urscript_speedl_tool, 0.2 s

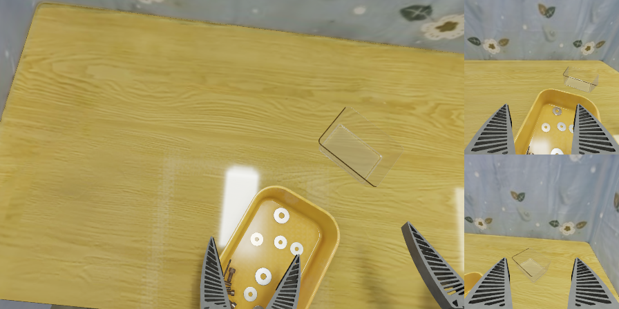R 335 468 37, -7 33 94, 100 2 7, 119. L 63 535 1, 19 49 85, 98 -4 -19, 119. Camera 655, 6 96 28, 100 -6 0

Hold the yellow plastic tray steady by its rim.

speedl(in_tool([0.000, 0.000, 0.000, 0.00, 0.00, 0.00]), a=5) # right
rq_move(2) # right
speedl(in_tool([-0.077, 0.013, -0.024, 0.05, -0.06, 0.42]), a=5) # left
rq_move(3) # left
